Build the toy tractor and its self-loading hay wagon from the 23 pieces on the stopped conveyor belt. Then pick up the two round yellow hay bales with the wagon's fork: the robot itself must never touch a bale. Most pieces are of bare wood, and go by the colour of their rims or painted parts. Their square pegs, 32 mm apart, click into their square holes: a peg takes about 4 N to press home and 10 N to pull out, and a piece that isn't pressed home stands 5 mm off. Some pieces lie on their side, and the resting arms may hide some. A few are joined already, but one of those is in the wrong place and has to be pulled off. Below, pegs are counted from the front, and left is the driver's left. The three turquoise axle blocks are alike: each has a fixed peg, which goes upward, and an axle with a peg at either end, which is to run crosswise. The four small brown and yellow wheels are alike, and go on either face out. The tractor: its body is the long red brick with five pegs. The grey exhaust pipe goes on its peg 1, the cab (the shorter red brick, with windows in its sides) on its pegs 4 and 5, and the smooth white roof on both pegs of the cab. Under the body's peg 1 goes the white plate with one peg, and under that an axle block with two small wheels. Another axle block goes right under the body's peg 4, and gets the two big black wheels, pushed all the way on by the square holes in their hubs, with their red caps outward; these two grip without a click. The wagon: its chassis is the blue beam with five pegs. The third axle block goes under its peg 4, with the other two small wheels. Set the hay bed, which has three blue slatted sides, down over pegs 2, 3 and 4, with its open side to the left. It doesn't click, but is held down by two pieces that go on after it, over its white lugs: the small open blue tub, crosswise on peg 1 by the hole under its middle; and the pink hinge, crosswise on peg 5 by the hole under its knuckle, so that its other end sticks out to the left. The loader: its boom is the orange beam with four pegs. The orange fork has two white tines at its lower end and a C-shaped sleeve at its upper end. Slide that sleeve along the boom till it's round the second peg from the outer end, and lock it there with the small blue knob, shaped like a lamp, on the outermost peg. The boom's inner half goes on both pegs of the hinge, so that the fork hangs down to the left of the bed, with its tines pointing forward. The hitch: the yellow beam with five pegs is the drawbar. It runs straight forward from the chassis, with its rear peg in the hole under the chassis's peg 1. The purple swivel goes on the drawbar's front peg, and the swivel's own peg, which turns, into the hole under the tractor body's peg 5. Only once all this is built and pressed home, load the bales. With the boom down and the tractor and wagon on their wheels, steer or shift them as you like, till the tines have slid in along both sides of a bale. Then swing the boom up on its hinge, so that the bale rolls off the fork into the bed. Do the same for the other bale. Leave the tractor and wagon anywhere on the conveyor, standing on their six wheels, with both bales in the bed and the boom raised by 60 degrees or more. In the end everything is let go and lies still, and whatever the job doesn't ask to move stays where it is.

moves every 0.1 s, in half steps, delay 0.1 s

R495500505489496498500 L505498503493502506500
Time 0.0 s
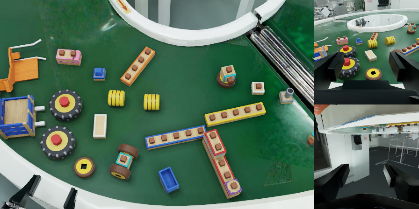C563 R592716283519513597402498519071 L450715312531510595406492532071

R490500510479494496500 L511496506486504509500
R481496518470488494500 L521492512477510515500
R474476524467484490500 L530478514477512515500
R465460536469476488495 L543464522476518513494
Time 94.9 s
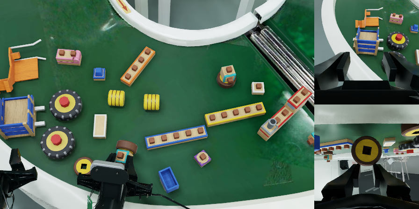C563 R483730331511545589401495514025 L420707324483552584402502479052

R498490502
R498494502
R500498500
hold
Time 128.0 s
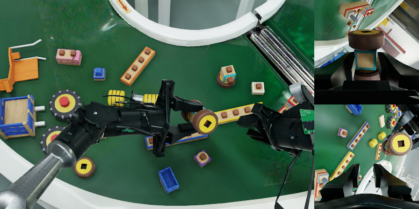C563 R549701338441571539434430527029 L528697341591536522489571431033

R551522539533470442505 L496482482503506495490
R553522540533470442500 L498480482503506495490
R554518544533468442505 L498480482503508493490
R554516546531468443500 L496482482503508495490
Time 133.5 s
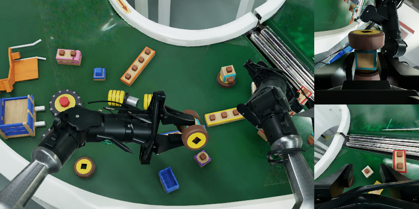C563 R576721380530567568577525441055 L523692332595529510481581444032

R479538517490468463500 L496502493502502500490
R482532512492474471500 L496502493
R485528507493480477500 L494502493500504500490
R489542498490488482500 L496502493
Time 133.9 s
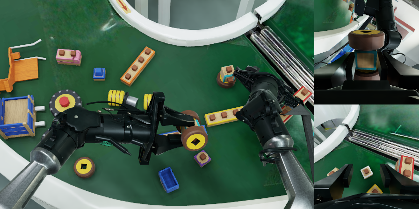C563 R574726383529565570588511454055 L523692331595528510481582446032

R492560491485494487500 L497502495
R496572491483496489500 L499504496
R498576492484498491500 L499504496
R501562504489500494500 L500504498
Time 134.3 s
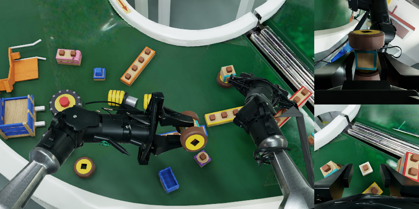C563 R573734382530567568590504457055 L522691331596528509481582446032

R503550516491500496500 L500504498
R504538520493500495500 L500504498
R506530521493500495500 L500504498
R507526515495500497500 L498504498
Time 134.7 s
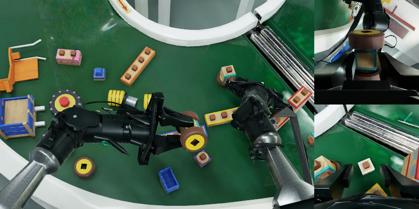C563 R572743385530569566591501458055 L522691330596528509481582446032

R506524509
R505516503
R502504502
R504496499
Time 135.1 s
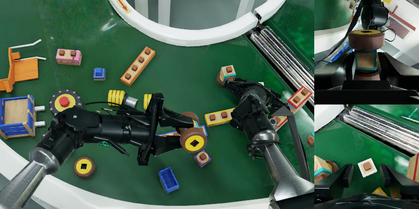C563 R573747386530571564591500458055 L522692330596528508480582446032

R504494499
R502494500498500498460
R504494499498500498460
R504496499498500498461
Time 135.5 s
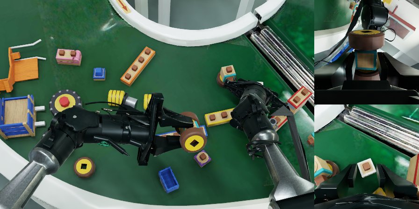C563 R572747387529570565591501458040 L522692330596528508480582446032

R505500497498502498463
R505500497498502498463
R505502497498502498463
R501480496502500498490
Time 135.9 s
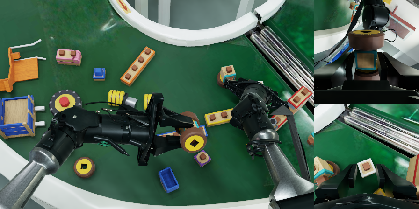C563 R572746387530571564591500458039 L522692330596528508480582446032

R498462492
R496452493506500499490
R497446495506500499490
R498462498506500501490
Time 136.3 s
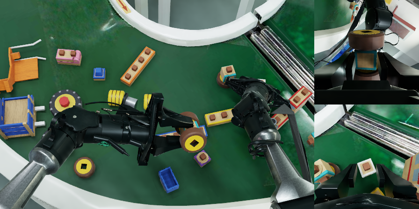C563 R573742386531570565591500458039 L522692330596528508480582446032

R498478502504498501490
R496488503
R496490503
R496490503
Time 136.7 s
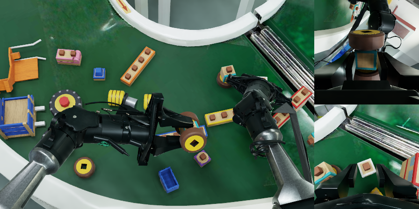C563 R573739386531569566590500457039 L522692330596528508480582446032

R495490503
R495490503
R495490503
R495492503
R494494501
hold
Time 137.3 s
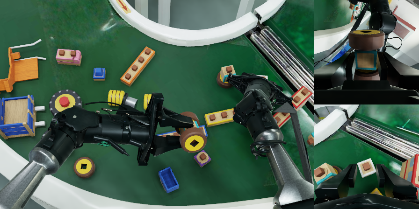C563 R573738387530568567591501458039 L522692330596528508480582446032

hold
hold
hold
hold
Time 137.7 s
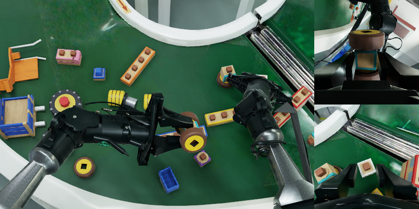C563 R573738387530568567591501458039 L522692330596528508480582446032

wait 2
R500518500498502500490
R500536500496502501490
R498546502494502501490
R498552502492500500490
R500544502493500497490
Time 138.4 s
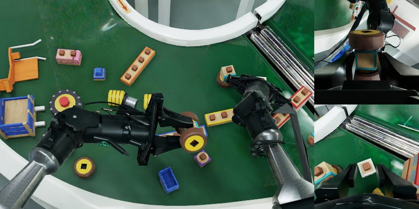C563 R573741386530569565590501457039 L522692330596528508480582446032

R498530502
R498516502
R498508502
R498508500
